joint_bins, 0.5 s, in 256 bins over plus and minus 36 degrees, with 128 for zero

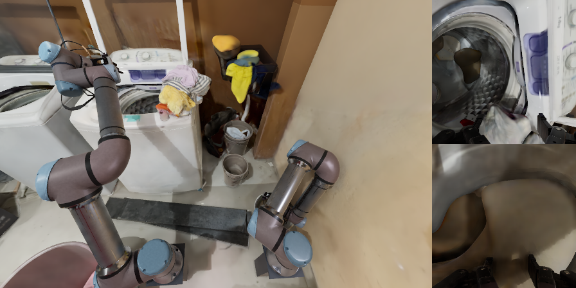R joints 49 -22 133 -201 -90 -58, 352 -404 148, 0 0 -100, -32 95 0, 49. L joints 110 -57 37 -106 -124 118, 768 536 999, 65 -37 -66, 65 -18 74, 73. Camera -122 58 1420, 68 -4 -73, -5 -100 1

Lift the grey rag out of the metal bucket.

128 131 126 127 128 128 147 128 128 128 128 128 128 214
